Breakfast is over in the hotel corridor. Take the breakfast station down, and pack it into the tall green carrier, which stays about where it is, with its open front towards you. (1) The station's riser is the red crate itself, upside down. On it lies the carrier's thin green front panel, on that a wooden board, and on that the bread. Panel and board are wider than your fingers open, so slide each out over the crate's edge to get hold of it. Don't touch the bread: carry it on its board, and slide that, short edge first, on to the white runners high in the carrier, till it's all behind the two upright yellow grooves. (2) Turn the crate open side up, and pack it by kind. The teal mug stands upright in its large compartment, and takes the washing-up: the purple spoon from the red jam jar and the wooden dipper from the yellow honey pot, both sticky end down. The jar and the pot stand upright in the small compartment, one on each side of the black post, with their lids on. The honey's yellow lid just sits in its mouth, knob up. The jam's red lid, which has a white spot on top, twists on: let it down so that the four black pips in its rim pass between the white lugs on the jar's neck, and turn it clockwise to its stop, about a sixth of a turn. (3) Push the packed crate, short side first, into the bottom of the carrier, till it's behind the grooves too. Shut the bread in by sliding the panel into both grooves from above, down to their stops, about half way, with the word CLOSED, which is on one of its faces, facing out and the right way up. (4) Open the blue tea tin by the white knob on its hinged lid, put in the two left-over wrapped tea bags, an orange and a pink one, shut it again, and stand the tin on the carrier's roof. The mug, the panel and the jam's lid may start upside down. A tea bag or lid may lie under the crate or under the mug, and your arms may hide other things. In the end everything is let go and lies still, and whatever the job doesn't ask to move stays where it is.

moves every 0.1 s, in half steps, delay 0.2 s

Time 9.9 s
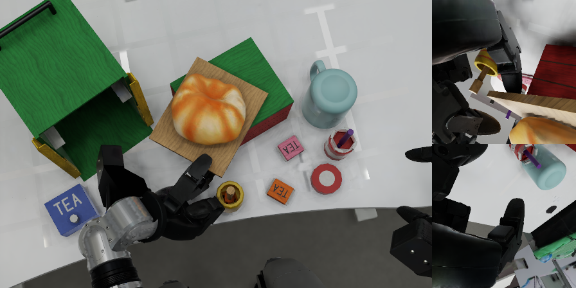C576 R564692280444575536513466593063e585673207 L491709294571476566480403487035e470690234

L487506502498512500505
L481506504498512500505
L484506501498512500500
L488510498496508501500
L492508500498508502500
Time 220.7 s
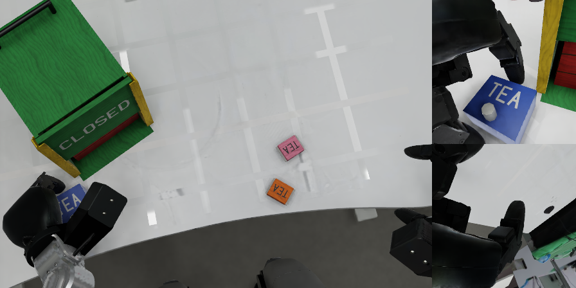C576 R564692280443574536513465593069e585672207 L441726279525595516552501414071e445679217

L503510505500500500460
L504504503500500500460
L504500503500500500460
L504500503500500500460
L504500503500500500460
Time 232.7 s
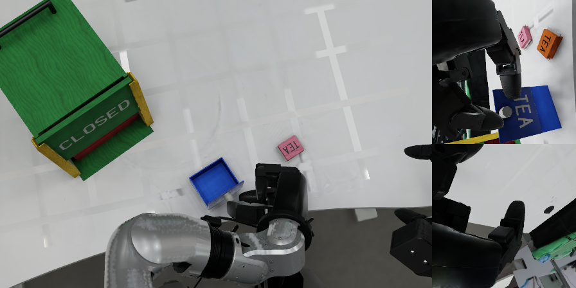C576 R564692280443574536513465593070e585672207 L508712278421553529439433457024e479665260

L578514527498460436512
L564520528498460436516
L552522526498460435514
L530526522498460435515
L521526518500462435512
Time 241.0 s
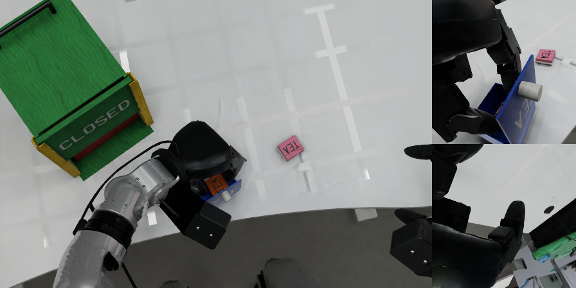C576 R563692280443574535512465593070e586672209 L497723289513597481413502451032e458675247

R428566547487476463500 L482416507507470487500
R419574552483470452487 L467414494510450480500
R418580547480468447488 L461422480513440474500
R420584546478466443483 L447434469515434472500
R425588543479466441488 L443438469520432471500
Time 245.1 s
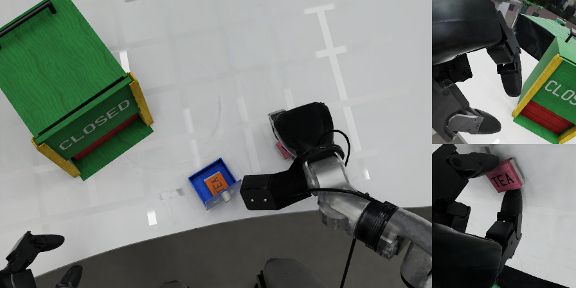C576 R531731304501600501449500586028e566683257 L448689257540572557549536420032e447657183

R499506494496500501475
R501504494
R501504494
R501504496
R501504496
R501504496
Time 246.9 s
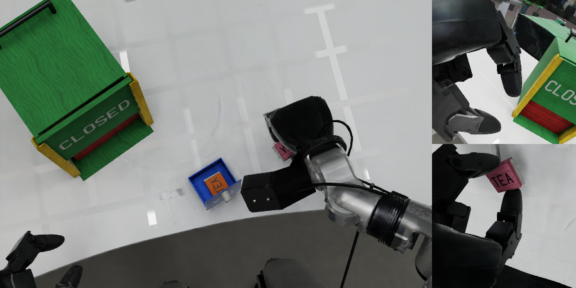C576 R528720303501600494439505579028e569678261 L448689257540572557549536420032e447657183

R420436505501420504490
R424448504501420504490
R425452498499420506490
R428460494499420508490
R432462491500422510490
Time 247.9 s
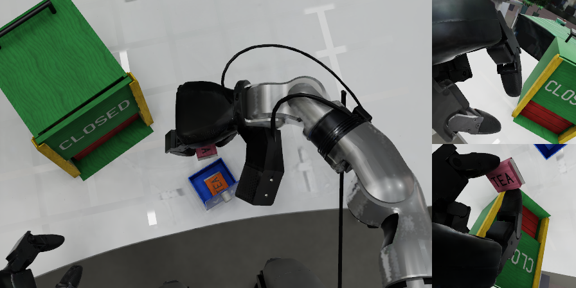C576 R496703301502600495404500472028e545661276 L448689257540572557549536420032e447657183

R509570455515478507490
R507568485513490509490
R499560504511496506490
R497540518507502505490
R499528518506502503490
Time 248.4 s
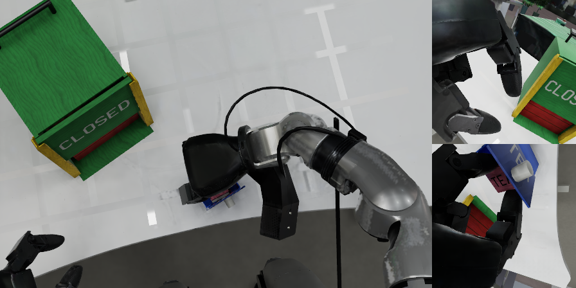C576 R499719289502600498411501455028e548668274 L448689257540572557549536420032e447657183

R499510516506502503514
R497500514506502503513
R495494513506502503511
R495492513506502503507
R493488513506502503506
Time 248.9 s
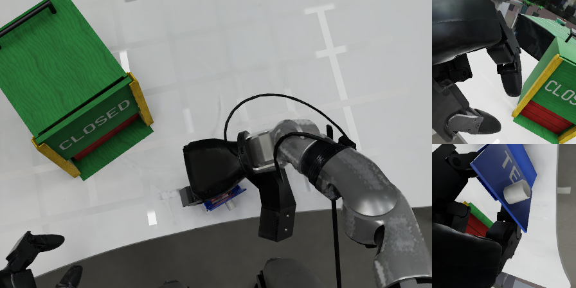C576 R499725290502600499411501455030e544670272 L448689257540572557549536420032e447657183

R493488513506500503506
R494488511503500505505
R494492509501502504505
R497496504502500502505
R498498502500500500505
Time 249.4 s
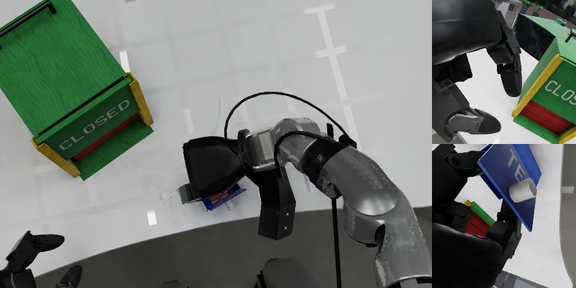C576 R499724291501600500410501456031e544670272 L448689257540572557549536420032e447657183

R498498502500500500505
R500500502500500500505
R500500500500500500505
R500500498500500500505
R500500498500500500505
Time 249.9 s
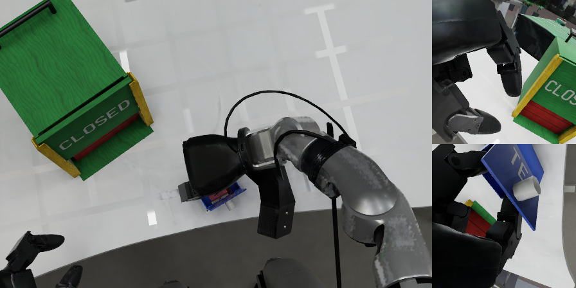C576 R499724292500600501410500456031e543669273 L448689257540572557549536420032e447657183

R500500500500500500505
R500500500500500500505
R500500500500502500505
R500500500500500500505
R498500500500500502505
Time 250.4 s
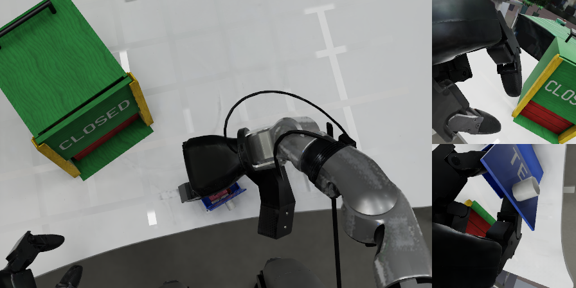C576 R499724291501600501411501455031e543669273 L448689257540572557549536420032e447657183

R500500500500500502505
R500500498500500500505
R500500498500500498505
R500502500500500498505
R500500500498500502505
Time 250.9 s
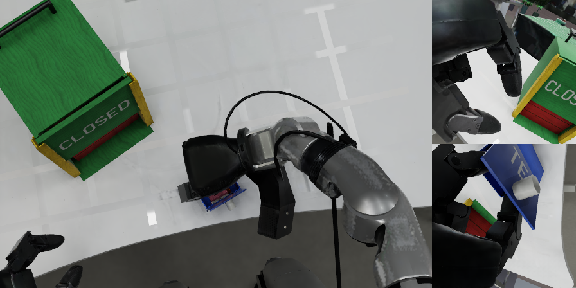C576 R499724291500600501411501455031e544669273 L448689257540572557549536420032e447657183

R500500502500500502505
R500500500500500500505
R500500500500498498505
R502500500500500498505
R502500500500500498505
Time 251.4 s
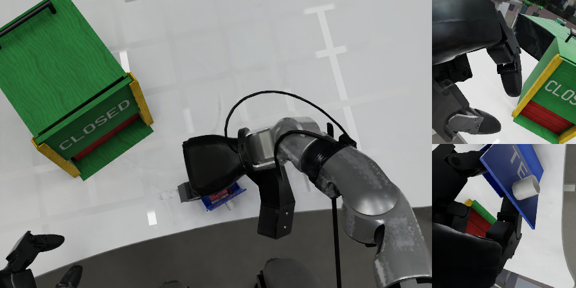C576 R499724291500600500410500456031e543669273 L448689257540572557549536420032e447657183

R502500500500500500505
R498500500500500500505
R500500500500500500505
R500500500500500500505
R500500500500500500505
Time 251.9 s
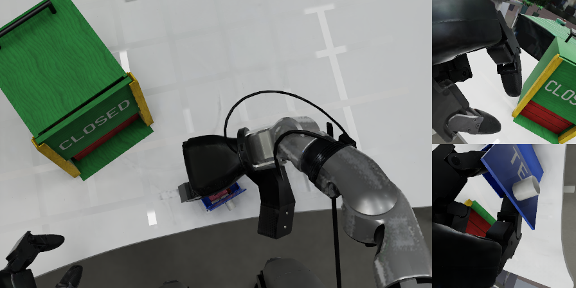C576 R499724291501600501410501456031e544669273 L448689257540572557549536420032e447657183

R500486500500500500505
R500472500500500500505
R498442498503500507505
R495420493506500513505
R506404479517498526500
R509400461525496537500
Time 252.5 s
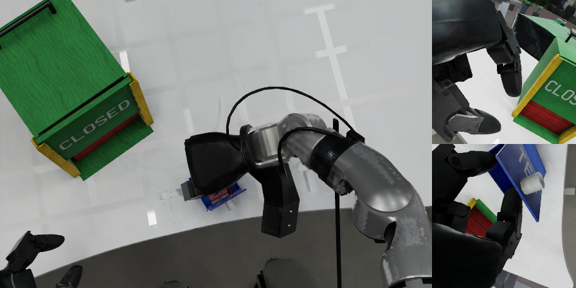C576 R501719292502600503410503456031e549668273 L448689257540572557549536420032e447657183

R522414447537494550500
R522428439544492557500
R524470448552494559496
R519498455556494560500
R504524480549494550500
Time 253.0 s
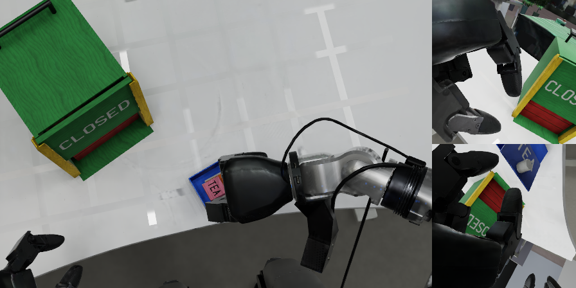C576 R508706282475594522412487454031e572669266 L448689257540572557549536420032e447657183

R492532500542496538500
R490524510526498521500
R500518502513498507500
R502504498
R499502494
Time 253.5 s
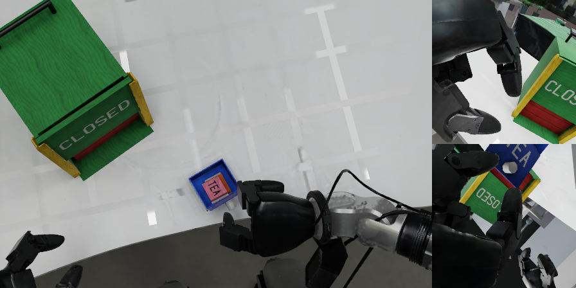C576 R509710279450574544418476447031e578676255 L448689257540572557549536420032e447657183

R499502494
R499502494
R499500494
R499500496
hold
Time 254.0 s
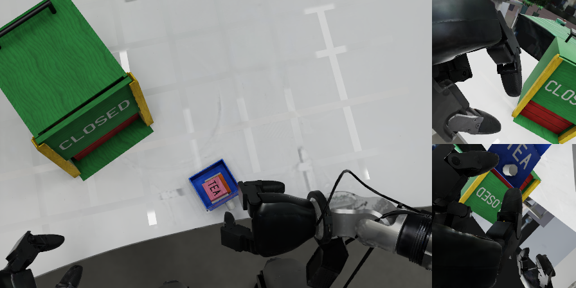C576 R509711279449573545419477446031e578676255 L448689257540572557549536420032e447657183

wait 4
R495512507498502500500
R490522512
R489526516
R490522519
R495514513500502498470
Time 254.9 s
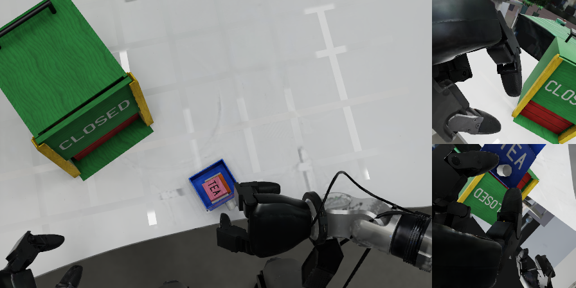C576 R507713279449574544419475447031e577678255 L448689257540572557549536420032e447657183

R500506508500502498470
R503502507502500500480
R501500504502500500491
R501500504502500500491
R501500504500500500491
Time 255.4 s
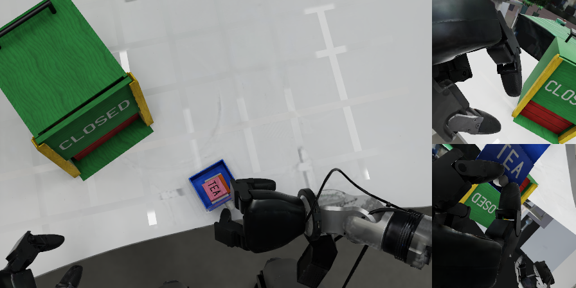C576 R506715280449574544419476447012e574679256 L448689257540572557549536420032e447657183

R495496513480500488491
R490492520460500476491
R483494523439506468491
R484496521429512466491
R484500521429524468491
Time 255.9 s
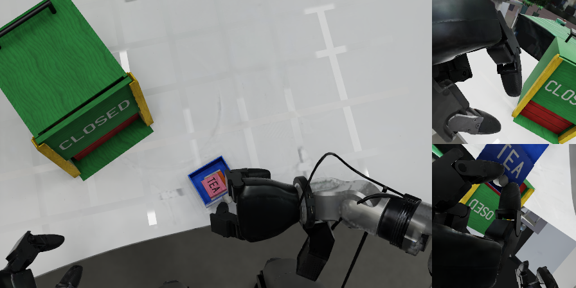C576 R505714283456583535417477450012e572677260 L448689257540572557549536420032e447657183

R486502520430534472491
R488506520433544477491
R492508521436550482491
R496512522438554486491
R498512522441558491491
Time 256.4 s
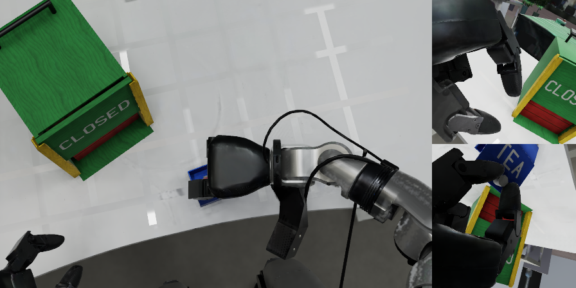C576 R501715288478597497405478480012e562675267 L448689257540572557549536420032e447657183

R502514521442560497491
R504514521443562501491
R506514520446562508491
R508514520447562510491
R508512520448560517491
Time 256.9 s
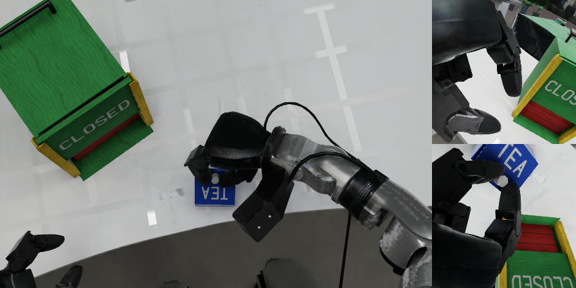C576 R501718290475591467406484529012e559680264 L448689257540572557549536420032e447657183

R507512516449560521491
R510512514450558527491
R510512514453556532491
R508512512456550536491
R508510512460544537491
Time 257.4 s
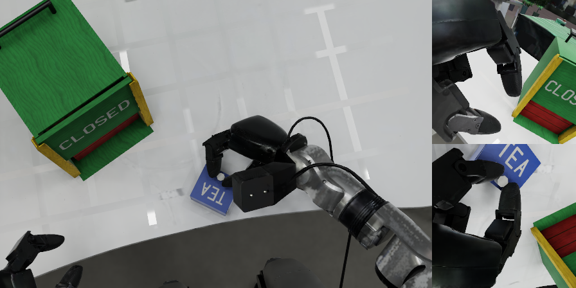C576 R503724291447570452430495571012e559685258 L448689257540572557549536420032e447657183

R507510507475526524523
R507510503486514508523
R506510499494504499517
R503506496496502499512
R503506494498500500510
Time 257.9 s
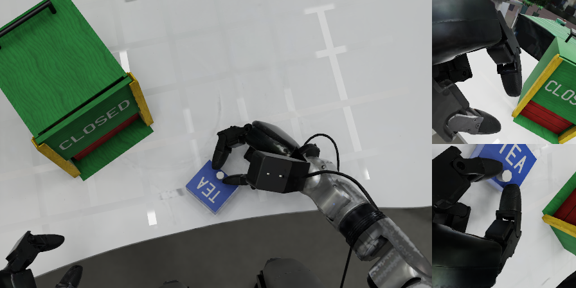C576 R504725292425548455448499586018e558689254 L448689257540572557549536420032e447657183

R503506494498500498509
R503506494498500498508
R503506496498498498507
R503506496498498498507
R502506498498500498507
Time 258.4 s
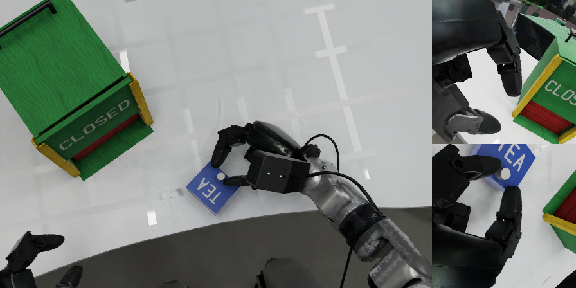C576 R504725292424548456449499586023e558689253 L448689257540572557549536420032e447657183

R502506498498500498507
R502506498498500498507
R502506498498500498507
R502506498498500498506
R502506498498500498506
R502504498498500498507
R502504498498500498507
R502504498498500498506
R502504498498500498506
R502504498498500498507
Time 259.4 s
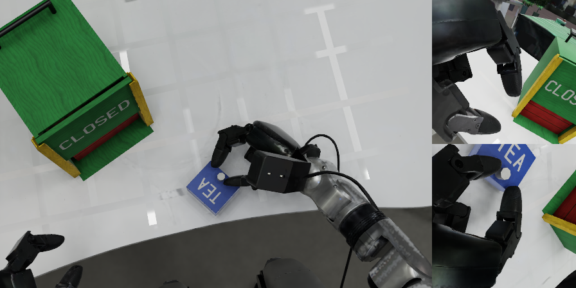C576 R504725292424548456449498586023e558689253 L448689257540572557549536420032e447657183

R502504498498500498507
R502504498498500498506
R519494510498500498506 L520512514498510502500
R535484519500500498506 L539524528495520503500
R562466526507512495507 L564540549488536508510
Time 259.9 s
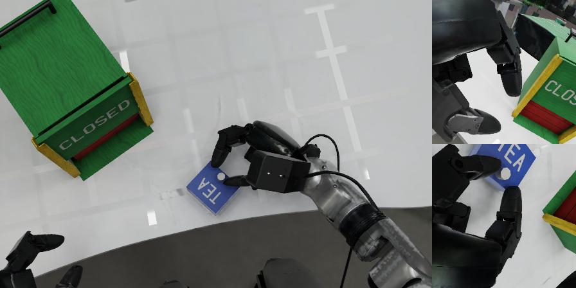C576 R504725292424548455449499586023e559688253 L449689258541571557548536420032e446657184

R580448531516526493506 L579554558480548510510
R588428517524536490506 L588562562473558511522
R582412507532538492506 L589570558469562512521
R584406496537540489505 L585570555469566512530
R585406492539542487505 L583570555469570514524
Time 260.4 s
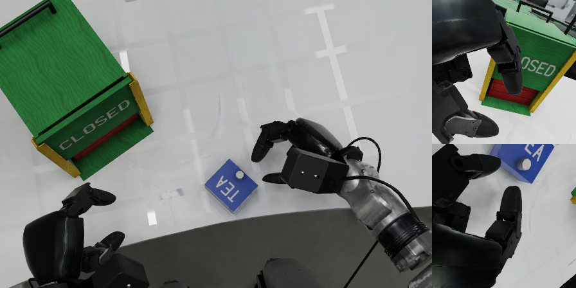C576 R521721292425558467461502592024e572686247 L464695272553577537517533407041e439665201

R590408487539542487505 L582568550470574517524
R592410485539542485505 L580566550470574517518
R594410485539540485505 L574572541472572517513
R594410485540538483505 L571576536475572516509
R596412488539534485505 L552572516481558513507
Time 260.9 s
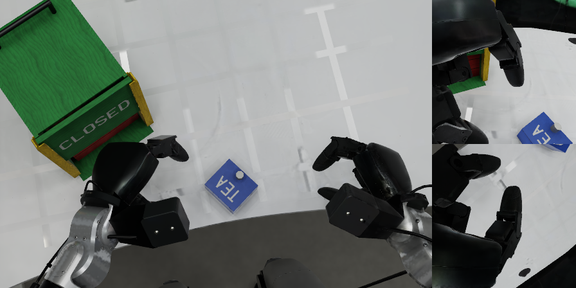C576 R541709284429571501491489599025e586678228 L483706287554584492464515408066e444674228

R596412488538530485505 L532566502486546512506
R580420495533522488505 L509540496492524509506
R563430500528514491505 L502512500497512504505
R533450506521506496505 L497494506502504502505
R515468507515500497505 L502490509
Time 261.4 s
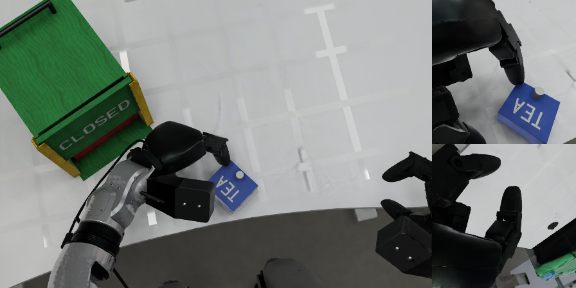C576 R561697278442576529512473595025e589668210 L493720289540585465433501426070e456677244

R503480507511500498505 L502490511
R501486504508500500505 L502488511
R501486504506500499505 L502490509
R501488504506500499505 L503494505
R502488502504500499505 L502496502
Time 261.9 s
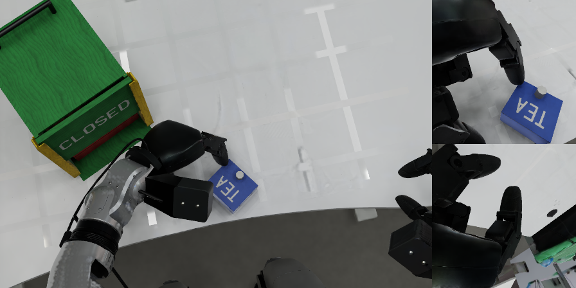C576 R564694279443575534513467594025e589667208 L493720289539585465432500426070e456676245

R500492502504498499505
R500496502502498500505
R500498502502500500505
R502502500498502500505
R502502498498502500505
